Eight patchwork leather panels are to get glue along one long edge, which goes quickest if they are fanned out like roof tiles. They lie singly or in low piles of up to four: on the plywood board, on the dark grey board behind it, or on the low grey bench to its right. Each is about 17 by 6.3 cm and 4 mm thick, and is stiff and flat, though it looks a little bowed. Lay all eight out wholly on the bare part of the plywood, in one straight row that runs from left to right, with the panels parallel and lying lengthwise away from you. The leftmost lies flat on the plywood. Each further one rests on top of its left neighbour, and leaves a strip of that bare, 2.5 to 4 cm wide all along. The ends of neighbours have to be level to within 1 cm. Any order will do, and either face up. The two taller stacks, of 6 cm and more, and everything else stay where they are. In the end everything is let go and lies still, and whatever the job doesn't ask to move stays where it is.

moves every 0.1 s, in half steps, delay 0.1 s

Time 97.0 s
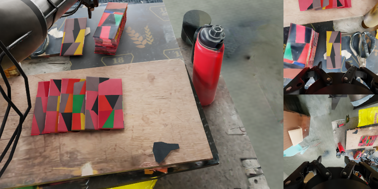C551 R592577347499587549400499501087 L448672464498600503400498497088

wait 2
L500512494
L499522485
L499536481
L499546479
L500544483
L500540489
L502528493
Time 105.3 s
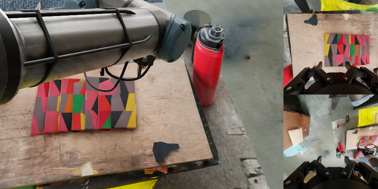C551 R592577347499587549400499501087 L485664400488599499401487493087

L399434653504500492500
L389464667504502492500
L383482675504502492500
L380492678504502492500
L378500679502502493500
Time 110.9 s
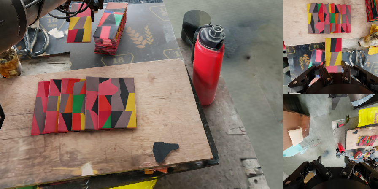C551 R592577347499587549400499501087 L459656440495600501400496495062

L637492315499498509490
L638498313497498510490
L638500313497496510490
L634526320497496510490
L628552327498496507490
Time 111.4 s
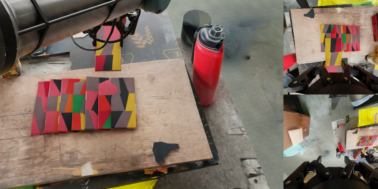C551 R592577347499587549400499501087 L480654413490600500401490494062

L601584363498498507490
L576610393498498507490
L547608431
L527598458
L513572476
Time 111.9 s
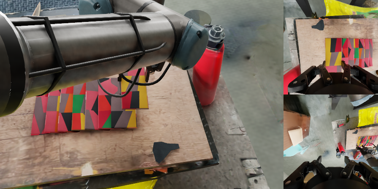C551 R592577347499587549400499501087 L494666394487599499401487493062

L506546487
L502526493
L500514496
L499508498
hold
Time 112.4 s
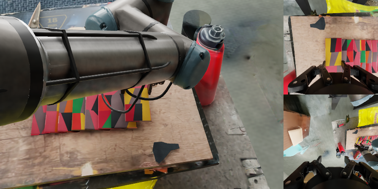C551 R592577347499587549400499501087 L496673391486599499401486492062

hold
L499496503
L499496503
L499496503
L501496502
L501496502
hold
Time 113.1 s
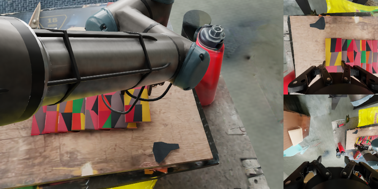C551 R592577347499587549400499501087 L495674391486599499401486492062

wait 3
L500510500
L500520500
L500526500
L497534499
L497532499
L497526499
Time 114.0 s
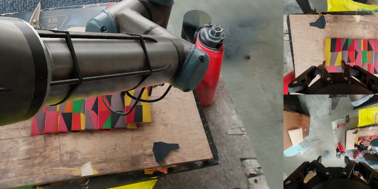C551 R592577347499587549400499501087 L496675392486599499401486492062

L497520499
L499514498
L499510498
L499508498
L499508498
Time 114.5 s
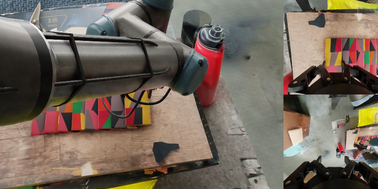C551 R592577347499587549400499501087 L496677392486599499401486492062

L499506498
L499504498
hold
hold
hold
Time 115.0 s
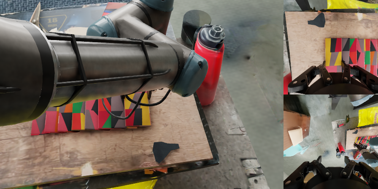C551 R592577347499587549400499501087 L495678392486599499401486492062

hold
L500498500500500500526
L500498500500500500526
L500482500500500500526
L500464500500500500526
L493430498500500496520
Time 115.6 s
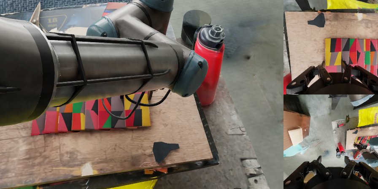C551 R592577347499587549400499501087 L495678391486599499401486492076

L486398497501500491500
L467366491501500487500
L450342486501500480500
L440344482503500480500
L435352479501500480500
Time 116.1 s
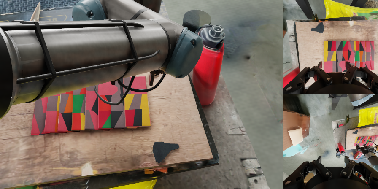C551 R592577347499587549400499501087 L492663391491600499401490492088

L444380480502500482500
L451404484501500487500
L466436489501500491500
L478462493
L488478496
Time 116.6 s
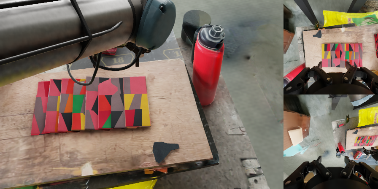C551 R592577347499587549400499501087 L485646388499600500400499492088

L493490498
L496494500
L498496501
hold
hold
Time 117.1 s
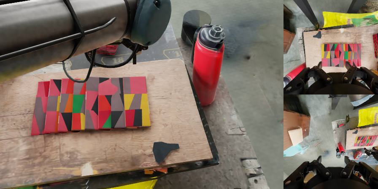C551 R592577347499587549400499501087 L484644388500600500400500492088

hold
hold
hold
hold
hold
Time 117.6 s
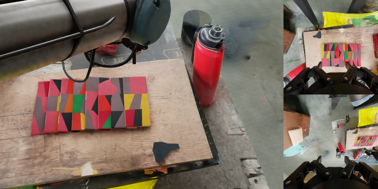C551 R592577347499587549400499501087 L484644388500600500400500492088

hold
hold
hold
hold
hold
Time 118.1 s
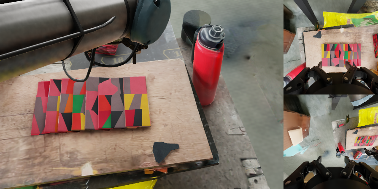C551 R592577347499587549400499501087 L484644388500600500400500492088

done
